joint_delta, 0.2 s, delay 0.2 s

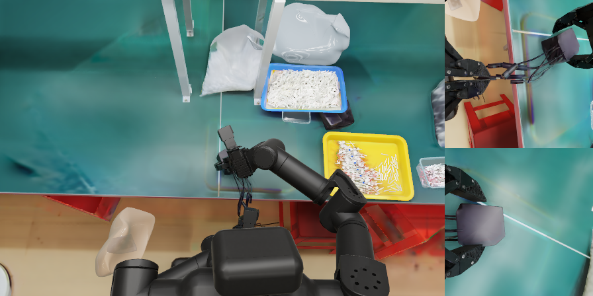R joints -50 -17 65 -79 -98 55 -54, 467 18 29, 31 15 -94, 44 -90 0, 79. L joints 3 19 -61 -116 54 32 73, 247 -43 7, 58 -7 -81, -13 -99 0, 8. Camera 63 59 1277, 34 -1 -94, 2 -100 1

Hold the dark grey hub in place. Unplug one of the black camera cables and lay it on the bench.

R500500500500500500500481 L493554515447529524483492
